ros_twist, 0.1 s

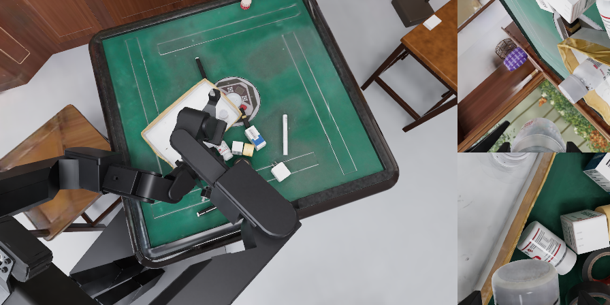R 473 -5 147, 25 -6 -97, 29 -95 13, 51. L 426 -26 132, 95 -3 -31, -22 62 -75, 30. Camera 292 -211 926, 20 16 -97, 60 -80 -1

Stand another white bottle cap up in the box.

right_twist: {linear: {x: 0.001, y: -0.024, z: 0.054}, angular: {x: 0.07, y: 0.04, z: -0.07}}
right_gripper: {position: 0.052}
left_twist: {linear: {x: 0.000, y: 0.000, z: 0.000}, angular: {x: 0.00, y: 0.00, z: 0.00}}
left_gripper: {position: 0.025}
